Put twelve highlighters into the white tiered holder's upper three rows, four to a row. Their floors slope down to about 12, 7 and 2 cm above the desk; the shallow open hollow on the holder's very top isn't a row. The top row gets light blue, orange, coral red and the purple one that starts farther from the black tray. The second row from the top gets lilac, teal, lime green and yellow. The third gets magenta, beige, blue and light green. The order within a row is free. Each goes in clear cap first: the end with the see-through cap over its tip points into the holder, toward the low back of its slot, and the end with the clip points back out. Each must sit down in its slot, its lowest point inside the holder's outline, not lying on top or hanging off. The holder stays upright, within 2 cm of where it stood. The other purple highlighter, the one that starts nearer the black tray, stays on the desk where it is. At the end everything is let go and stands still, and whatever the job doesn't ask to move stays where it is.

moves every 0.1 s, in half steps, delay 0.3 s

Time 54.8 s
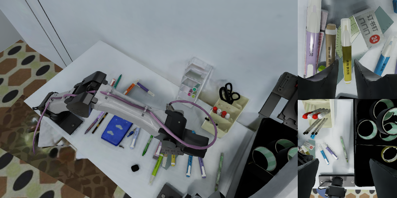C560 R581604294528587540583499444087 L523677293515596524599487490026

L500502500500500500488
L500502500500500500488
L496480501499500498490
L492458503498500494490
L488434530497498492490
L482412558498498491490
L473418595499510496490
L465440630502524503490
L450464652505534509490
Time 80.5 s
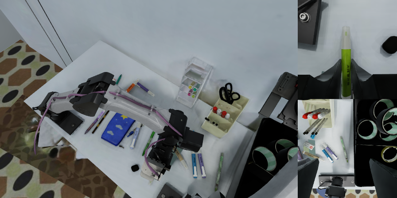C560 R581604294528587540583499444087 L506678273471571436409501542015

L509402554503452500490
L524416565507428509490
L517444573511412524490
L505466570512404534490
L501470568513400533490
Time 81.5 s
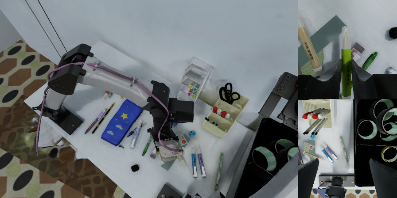C560 R581604294528587540583499444087 L511670292508580440405489472015

L502466577514388504490
L504466579514386499490
L502468583513386494490
L503466584513386490490
L500468584512386486490
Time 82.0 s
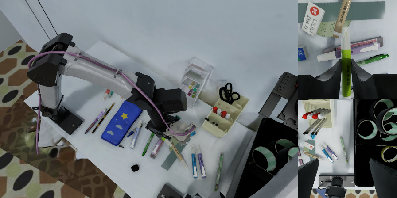C560 R581604294528587540583499444087 L513668305536586465442492419015

L499468585511386481490
L495470588510386477490
L495470588509386473490
L491472589508388468490
L492472590508388465490
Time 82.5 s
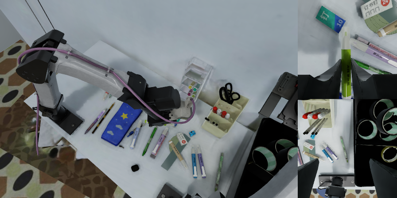C560 R581604294528587540583499444087 L513668319550587505505503400015

L489480593509388463490
L488486594509390460490
L483510588510402467490
L481532579510416477490
L483544556510442490490
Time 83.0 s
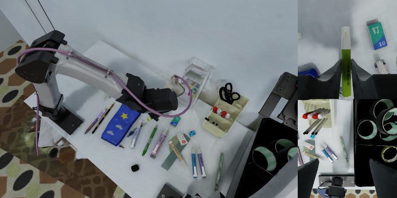C560 R581604294528587540583499444087 L513667332547578542565502424015

L491538537509464495490
L501518524508480497490
L505504519505488496490
L506494513505492496490
L503494513503494498490
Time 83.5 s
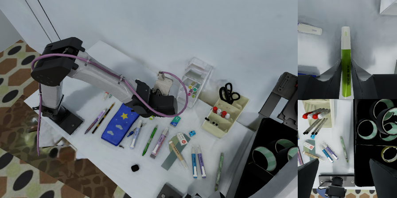C560 R581604294528587540583499444087 L509677342530573562589501455015

L503494513503494498490
L502494512
L502494512
L502494512
L500494510
L500494510
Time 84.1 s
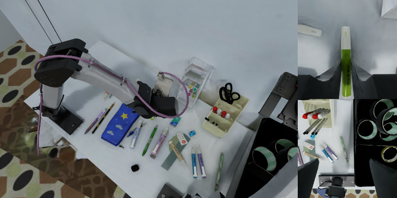C560 R581604294528587540583499444087 L510678342530572563590501457015

L499494508
L501494504
L501496502
L502496499
L503496498
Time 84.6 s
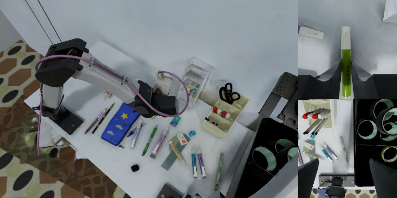C560 R581604294528587540583499444087 L510678344528571565591501459015

L502496499
L503496498
L502496499
L502496499
hold
hold
hold
L502498499500502500516
L502498499500502500516
L502498499500502500513
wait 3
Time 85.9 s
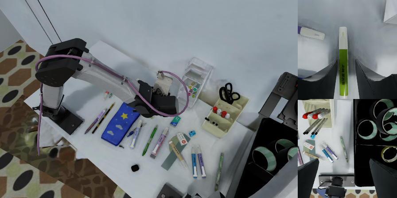C560 R581604294528587540583499444087 L510677344528571565591501459030

L494482499499500496500
L489464499498500491500
L487448480497502487500
L483440460496504485500
L478458456497502490500
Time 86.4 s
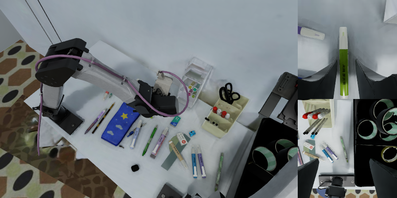C560 R581604294528587540583499444087 L510677344529570565591501459030

L475480459498498494500
L473496473498496497500
L474498483498494497500
L476496486498494497500
L476498486499494496500
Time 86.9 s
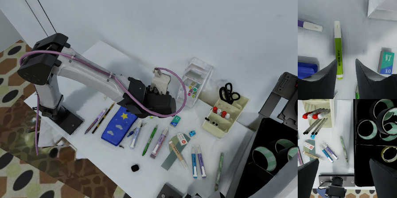C560 R581604294528587540583499444087 L509667337536569563590493456030

L478504485
L478510485
L479510489
L479508496
L480508501
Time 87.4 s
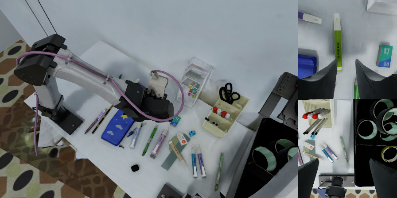C560 R581604294528587540583499444087 L508666334537569562590491457030

L480508501
L480508501
L480508501
L487504500
L494498499
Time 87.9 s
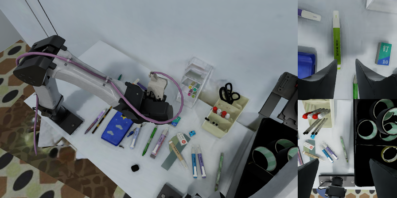C560 R581604294528587540583499444087 L507667333537569563590490458030

L497496500
hold
hold
hold
hold
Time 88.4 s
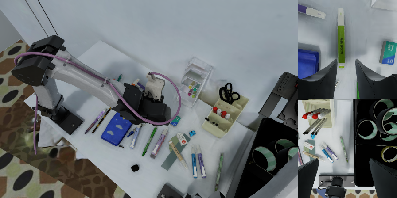C560 R581604294528587540583499444087 L506667333536569563591490459030

L496520501501500507500
L490534500500500510500
L490542500502500512500
L488550502501502514500
L494552499501502514500
L499550498502502512500
L503546498502502512500
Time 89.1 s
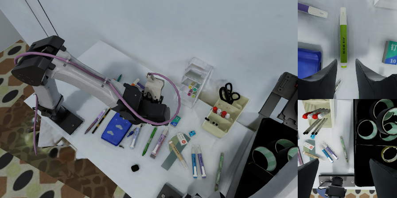C560 R581604294528587540583499444087 L504668333535569564591492459030

L506538498500502510500
L505536496500502510500
L506534498501502507500
L506530498501502507500
L508526497499502506500
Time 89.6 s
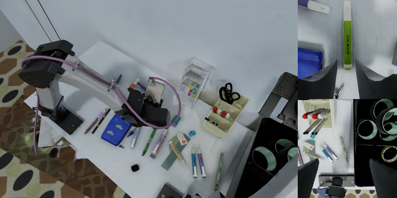C560 R581604294528587540583499444087 L503674334531570565591498459030

L508522497
L508520497
L508520497
L508520497
L508516497
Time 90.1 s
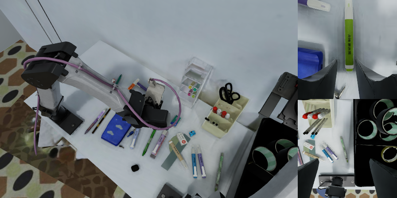C560 R581604294528587540583499444087 L503675334530570565591499459030

L509506495
L508502497
L506502498
L503502498
hold
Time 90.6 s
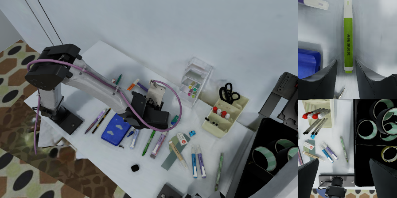C560 R581604294528587540583499444087 L503678334529570565591501459030

hold
hold
hold
L499502498500500500470
L499502498500500500470
L497502502501498502488
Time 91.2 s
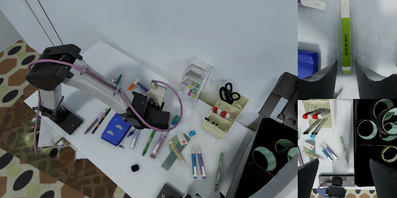C560 R581604294528587540583499444087 L504678333529571564591500458030

L497502502501498502489
L498502501501498502489
L496502501
L490482503499500496490
L485464504498500491490
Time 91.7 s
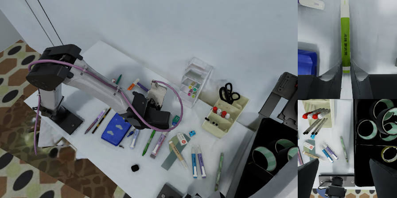C560 R581604294528587540583499444087 L504678333529571564591500458012

L485424510491494479490
L496386514481490464490
L516360495459486448490
L525360480441482442490
L527366466427482440490
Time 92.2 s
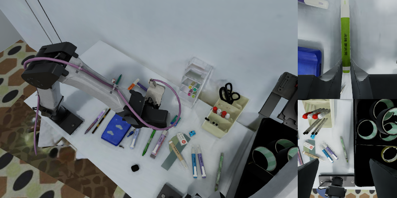C560 R581604294528587540583499444087 L503674333532572562591496458012

L526366456420484441490
L530360454416484439490
L531352452413484439490
L530346451410486438490
L529338449409488437490
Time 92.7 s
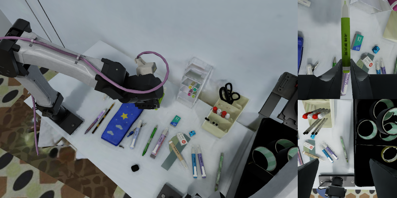C560 R581604294528587540583499444087 L508649330552576539585453479012

L535368467422492450490
L537404489437496466490
L534450504458498482490
L530472509474502490490
L518480504485502494490
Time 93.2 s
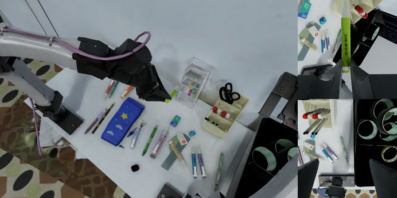C560 R581604294528587540583499444087 L516626323575565509563424518012

L510474500491502492490
L506464498494502489490
L506464501495500491490
L504464502495500491490
L504466502497498490490
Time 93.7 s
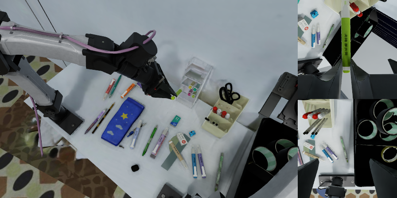C560 R581604294528587540583499444087 L520626325576565502562427528012

L501476502498500494490
L498480501
L498482501
L496488501
L497490500
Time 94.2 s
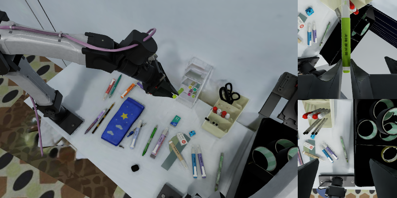C560 R581604294528587540583499444087 L521623325578563501560425529012

L497492500
L497494500
hold
hold
hold
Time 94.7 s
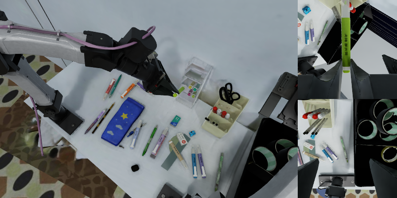C560 R581604294528587540583499444087 L521622325579562500559425529012

hold
L506512513501496502490
L510522525501492504490
L519534541502488506490
L527544547502488506490
L534554550502488506490
L536560548502490506490
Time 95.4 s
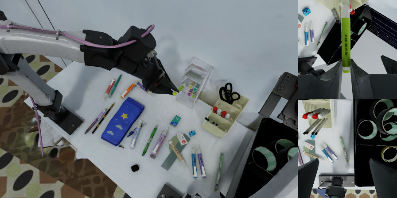C560 R581604294528587540583499444087 L521621327579562502558425530012

L536566545502498506490
L534572542501502507490
L525564529502506509490
L524556517501510504490
L526544513500512500490
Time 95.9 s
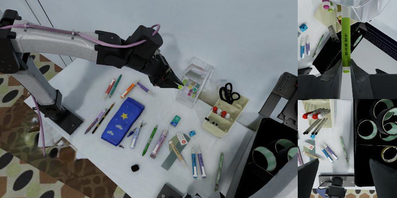C560 R581604294528587540583499444087 L527628337578562507556425535012

L522544515501512502490
L517548512501512504490
L515540506501510502490
L514534504501510502490
L512536506500508503490
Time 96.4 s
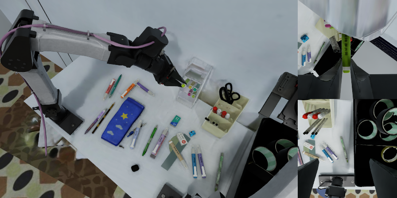C560 R581604294528587540583499444087 L531634342578562505557425534012

L512540508501506504490
L511538507501506504490
L509528498501506502490
L508520494503506500490
L507520492501506502490
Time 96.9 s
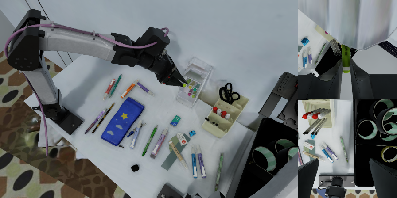C560 R581604294528587540583499444087 L532637344579561502558425533012

L505524493502506503490
L505524493502504503490
L505524493502504503490
L505524496
L505524496
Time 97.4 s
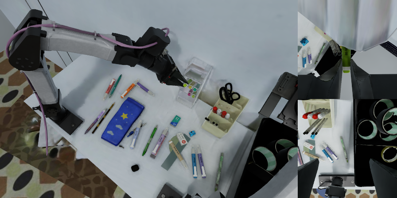C560 R581604294528587540583499444087 L533636344580561501557424532012

L503524495
L502520496
L499512498
L499506498
L499504498
L499506498
